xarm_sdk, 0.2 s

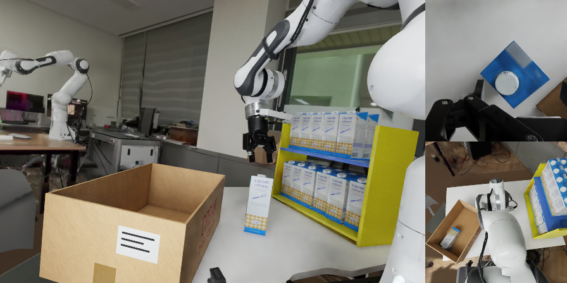R 547 -31 246, -31 -9 -95, -31 95 0, 87. Camera -176 382 359, 96 -29 -7, -28 -95 12
arm.set_servo_cartesian([547.2, -30.9, 246.5, 179.7, -18.8, -162.0])
arm.set_gripper_position(846)

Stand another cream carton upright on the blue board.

arm.set_servo_cartesian([539.3, -37.5, 240.7, 180.1, -15.4, -176.6])
arm.set_gripper_position(849)
